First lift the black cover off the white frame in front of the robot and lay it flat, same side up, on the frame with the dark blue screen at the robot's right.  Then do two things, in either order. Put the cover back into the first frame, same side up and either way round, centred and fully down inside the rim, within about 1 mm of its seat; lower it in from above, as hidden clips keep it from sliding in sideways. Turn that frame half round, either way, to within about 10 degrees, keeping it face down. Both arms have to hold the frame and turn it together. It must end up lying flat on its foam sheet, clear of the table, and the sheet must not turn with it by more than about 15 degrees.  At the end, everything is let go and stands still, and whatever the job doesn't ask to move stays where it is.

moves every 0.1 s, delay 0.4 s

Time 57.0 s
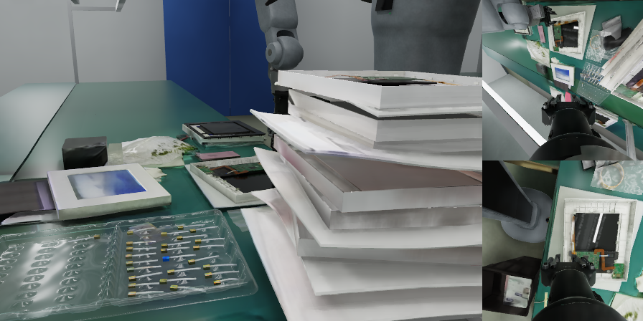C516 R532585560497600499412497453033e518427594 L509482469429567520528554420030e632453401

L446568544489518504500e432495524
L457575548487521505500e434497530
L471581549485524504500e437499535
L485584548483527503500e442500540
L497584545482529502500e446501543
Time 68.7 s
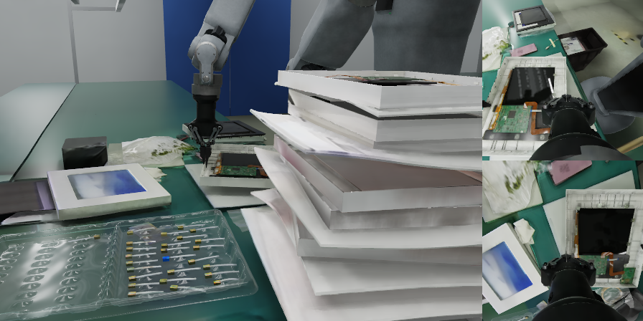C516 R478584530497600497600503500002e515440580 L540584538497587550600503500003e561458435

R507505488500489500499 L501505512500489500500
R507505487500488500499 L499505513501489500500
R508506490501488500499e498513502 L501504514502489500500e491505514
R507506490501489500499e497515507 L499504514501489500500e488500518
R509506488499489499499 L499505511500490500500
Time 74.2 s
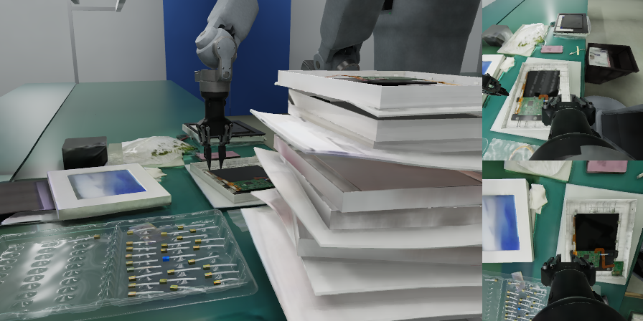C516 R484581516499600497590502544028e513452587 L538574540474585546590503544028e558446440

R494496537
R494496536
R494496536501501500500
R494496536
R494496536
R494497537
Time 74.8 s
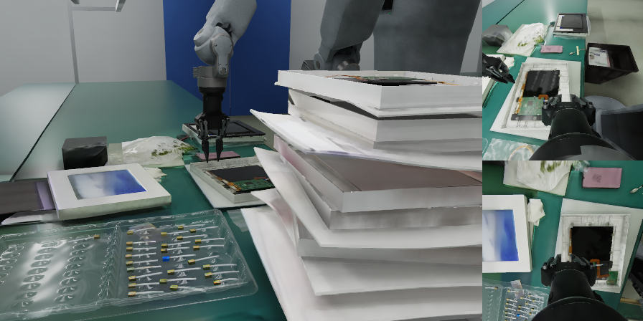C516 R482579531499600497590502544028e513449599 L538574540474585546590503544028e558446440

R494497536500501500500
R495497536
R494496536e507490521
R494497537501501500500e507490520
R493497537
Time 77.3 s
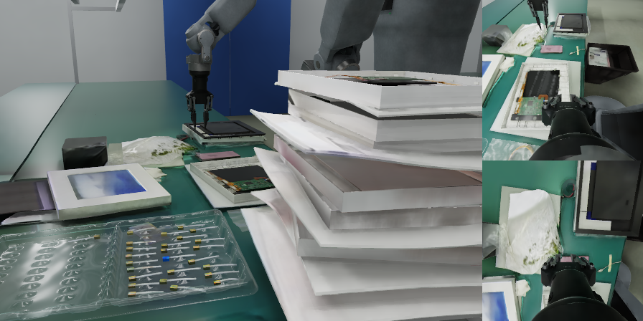C516 R466575619498600499592502540033e531438644 L538574540474585546590503544028e558446440

R492502538
R494504539501502500500
R494504539
R493503539e497508498
R493503539e496509497
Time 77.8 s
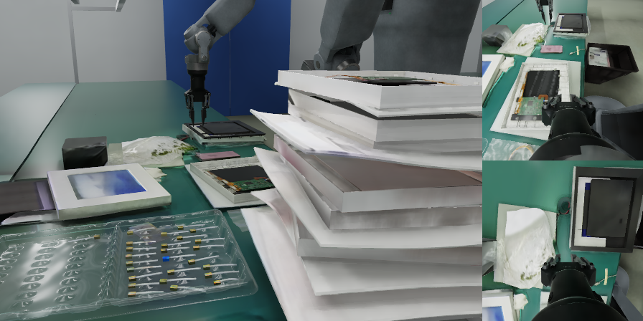C516 R463576637498600499592502540033e532439645 L538574540474585546590503544028e558446440

R493503540502501500500
R495502524
R496502522
R496502521
R496502524
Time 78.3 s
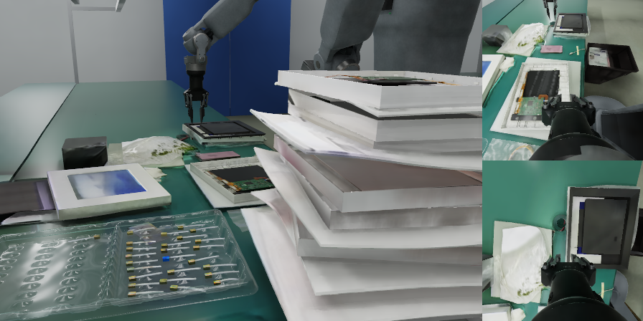C516 R460577655499600499592501538033e531444646 L538574540474585546590503544028e558446440

R497501515
R498501512
R498501511
R498501512501501500500
R498501510
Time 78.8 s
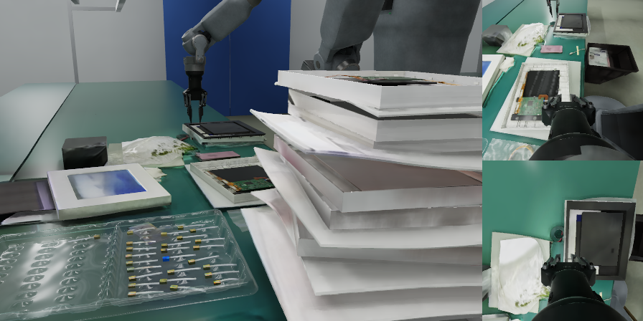C516 R458578665499600500593501538033e530449646 L538574540474585546590503544028e558446440

R498501507
R499501506
R499500506e503506504
R499500506e503507504
R498501506
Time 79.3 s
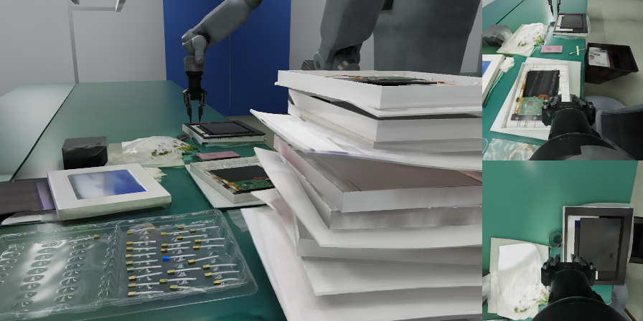C516 R457579670499600501593501537033e530452646 L538574540474585546590503544028e558446440

R499501505
R500500502
hold
hold
hold
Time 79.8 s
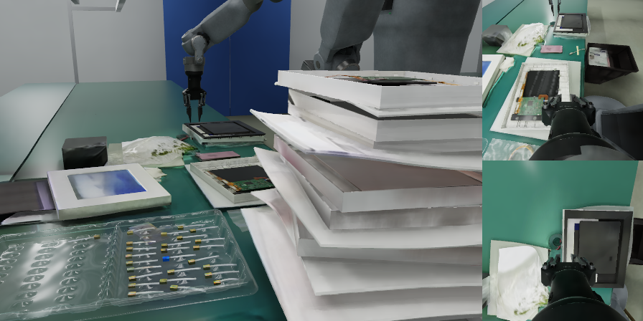C516 R457579673499600501593501537033e530455647 L538574540474585546590503544028e558446440

hold
R500512500
R501524501
R502524501
R501515502
R499508500
R500505500
R499503500499500500468e502508502
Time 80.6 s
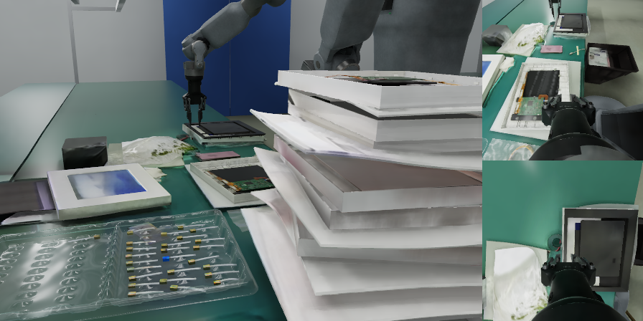C516 R457585673499600501593501537033e530459645 L538574540474585546590503544028e558446440

R499501500499500500468e502506502
R500500500500501500479
R500500501500500500486
R500500501500500500486
R500500501500500500486
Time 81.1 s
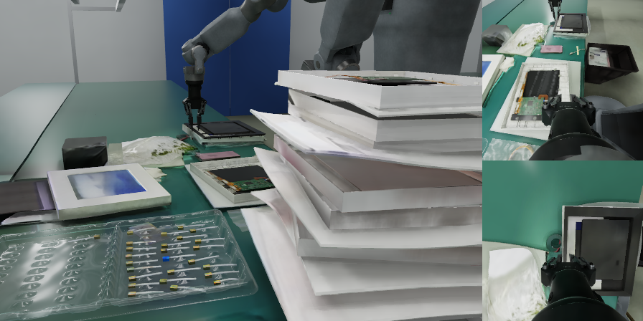C516 R457588673499600501593501537019e529463644 L538574540474585546590503544028e558446440

R500492500
R500484500
R499473501
R500467500
R499478499
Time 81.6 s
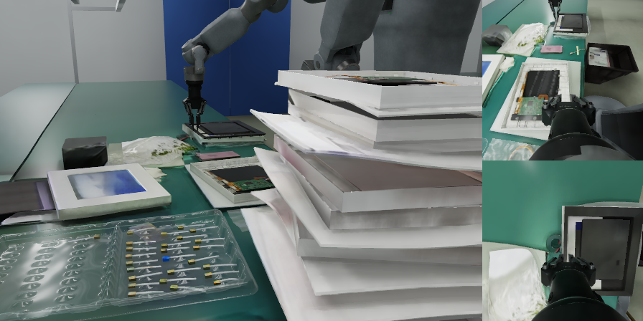C516 R457588673499600500593501537015e530462645 L538574540474585546590503544028e558446440

R500492499
R502500500
hold
hold
hold
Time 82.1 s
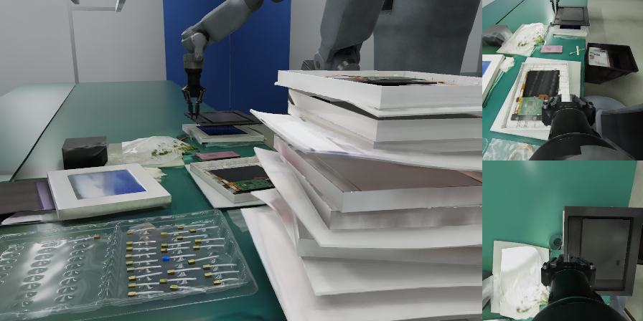C516 R456577673499600500593501537015e532454648 L538574540474585546590503544028e558446440

R502499486
R504499472
R505500460
R507500460499498500490
R507500462
R507500461
R506500462e495484491
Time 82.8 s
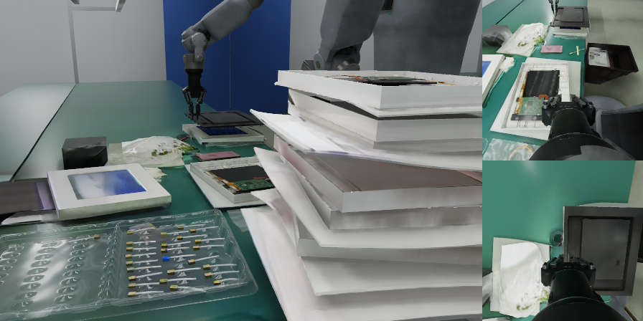C516 R457576667499600501593501536015e532450649 L538574540474585546590503544028e558446440

R506499461499498500490e493484488
R507499463
R507500463
R507501461499498500490
R506500460
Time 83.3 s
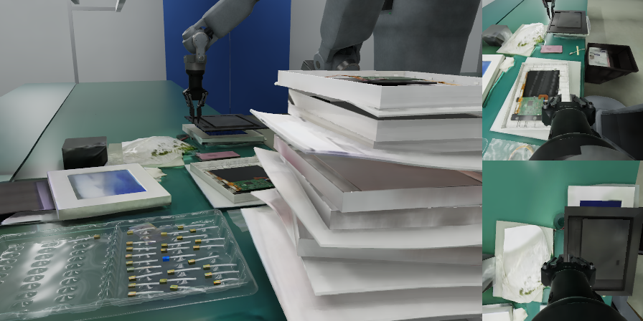C516 R460576649498600500593502537015e532443647 L538574540474585546590503544028e558446440

R506500460e492491485
R505500460500498500490e491491483
R506500463
R507501463
R506501461
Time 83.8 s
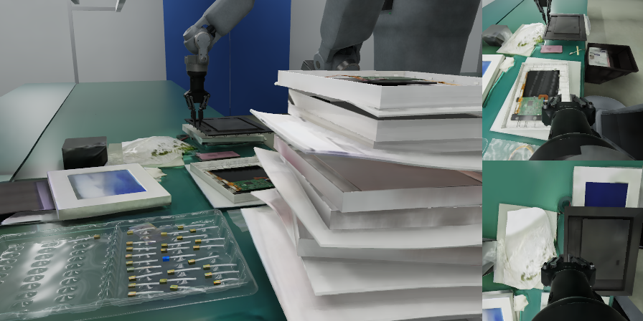C516 R463576631498600500592502539015e530439643 L538574540474585546590503544028e558446440

R506501461499498500490
R506501461
R507502462
R507502461
R507502461499498500490
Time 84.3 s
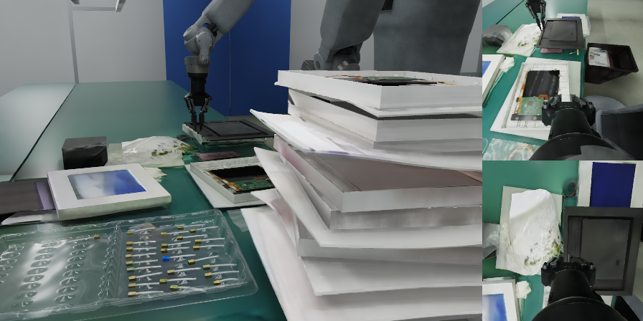C516 R465576614497600501592502540015e526436636 L538574540474585546590503544028e558446440

R507502462
R507502462
R507503462
R507503461500498500490
R507503462
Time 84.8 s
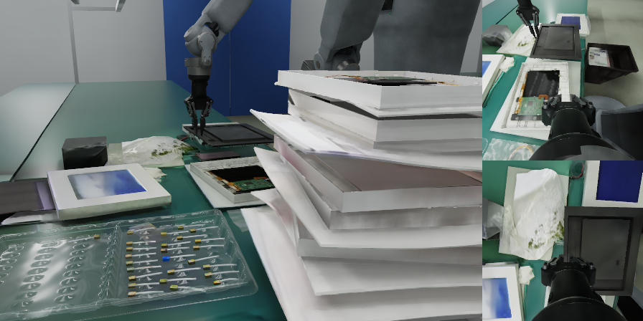C516 R467577596497600500591503542015e523435629 L538574540474585546590503544028e558446440

R507502461
R507503462
R507503462499498499490
R506503463
R505502463
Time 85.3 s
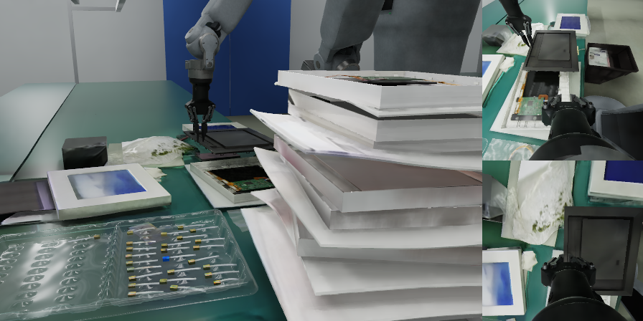C516 R470578578497600501590503543015e519436619 L538574540474585546590503544028e558446440

R506503463
R507503462500499500490
R504502477
R504501479
R503502480
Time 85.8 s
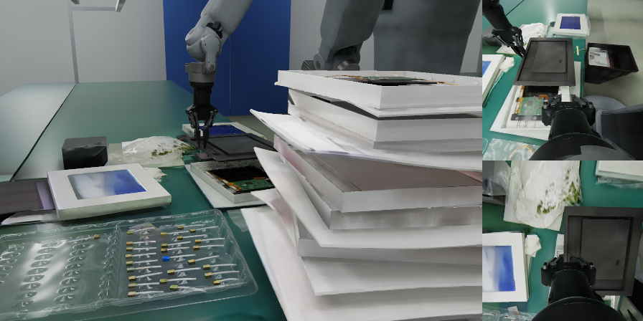C516 R473579560497600500590502544015e516438609 L538574540474585546590503544028e558446440

R505502475499498500490
R503501485e498507497
R502501488e499508499
R503501488
R503501487
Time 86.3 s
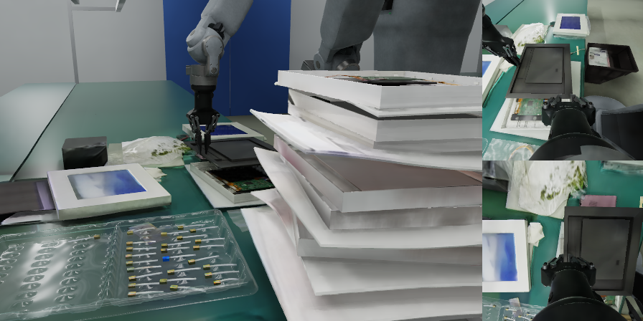C516 R474579549497600500589502545015e514440602 L538574540474585546590503544028e558446440

R503501489
R502501491
R502501492
R502501493
R503501493e499507501
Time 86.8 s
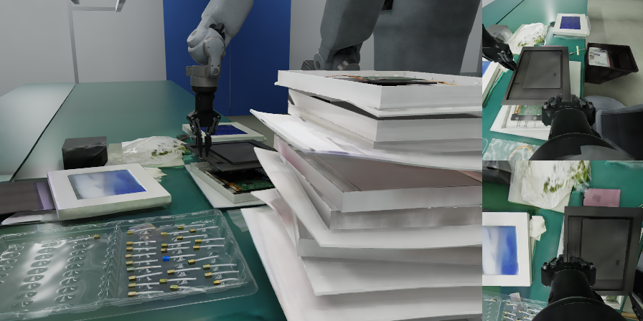C516 R475580542497600500589503546015e514443599 L538574540474585546590503544028e558446440

R503501492e499508502
R502501494
R501500497
hold
hold
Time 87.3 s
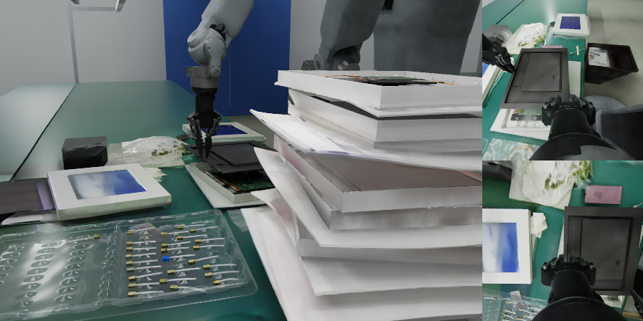C516 R476580539497600500589503546015e513444597 L538574540474585546590503544028e558446440

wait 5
R506503489
R512504478
R510503481
R508504484
R507505485501500499490
R510505482
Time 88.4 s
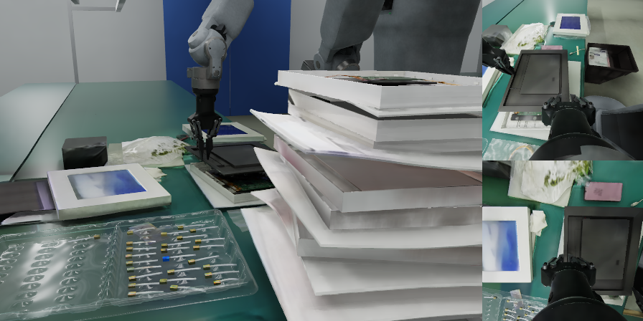C516 R477581536497600500589503546015e513446596 L538574540474585546590503544028e558446440

R505507487e499512494
R502508492e499513499
R503509494
R502507496
R501505496
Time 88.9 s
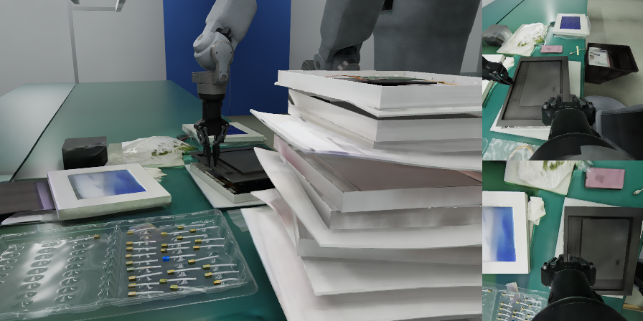C516 R482583528498600501589501547015e513448590 L538574540474585546590503544028e558446440

R500503497
R499504498
R499505499
R500504499
R500503499
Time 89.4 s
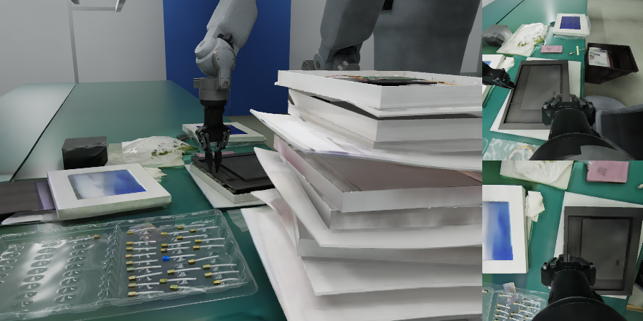C516 R483586525498600501589501546015e513453589 L538574540474585546590503544028e558446440

R499503499e500507504
R499502500e500507504
hold
hold
hold
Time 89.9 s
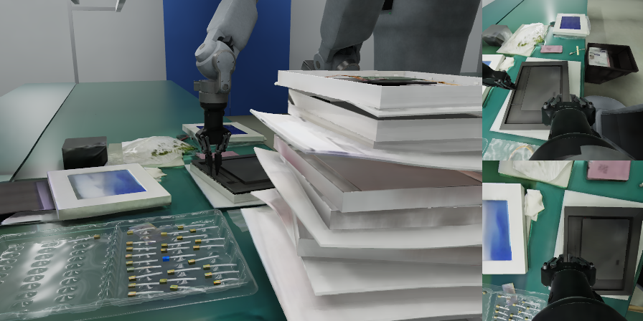C516 R483588525498600501589501546015e513454589 L538574540474585546590503544028e558446440

hold
hold
hold
hold
hold
R499501500
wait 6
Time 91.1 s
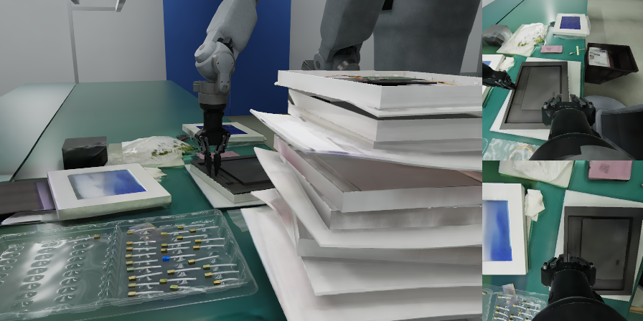C516 R482589525498600501589501546015e513456589 L538574540474585546590503544028e558446440

hold
hold
R500500500500501500523
R500500500500501500523
R500500500500500500520
R500500500500500500506
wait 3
R500487500
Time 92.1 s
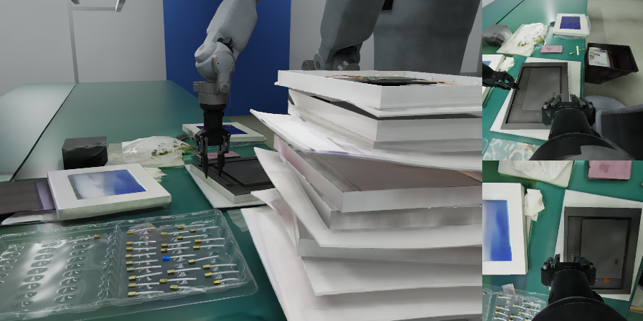C516 R483589525498600501589501546036e513456590 L538574540474585546590503544028e558446440

R500475500
R497461504
R496455509
R495459511
R496467510
R499483507
R500494502
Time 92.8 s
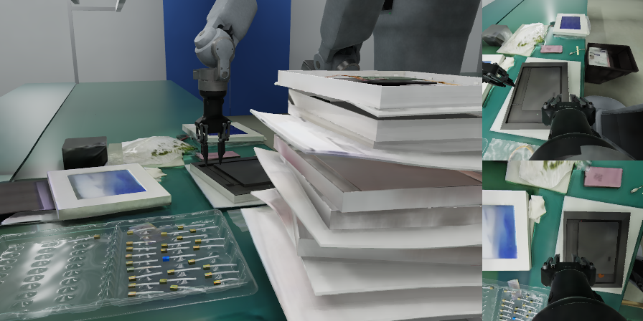C516 R482578526499600501589501546037e513449592 L538574540474585546590503544028e558446440

hold
hold
hold
hold
hold
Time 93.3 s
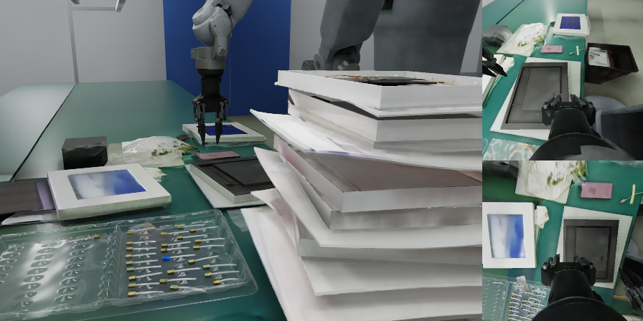C516 R481567529498600500589502546037e514441598 L538574540474585546590503544028e558446440

hold
hold
hold
hold
hold
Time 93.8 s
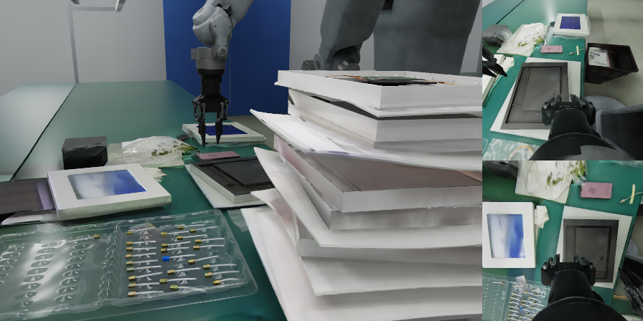C516 R481568529498600501589501546037e514441598 L538574540474585546590503544028e558446440

hold
hold
hold
hold
hold
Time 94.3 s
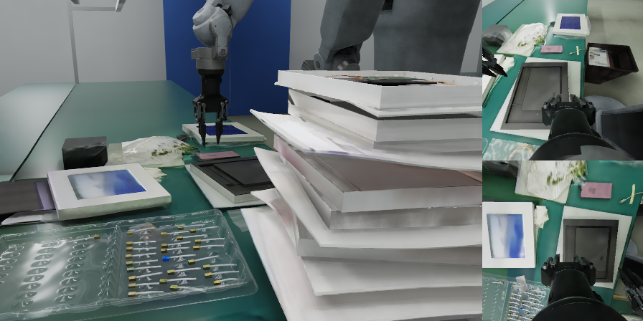C516 R481568529498600501589501546037e514441598 L538574540474585546590503544028e558446440

done
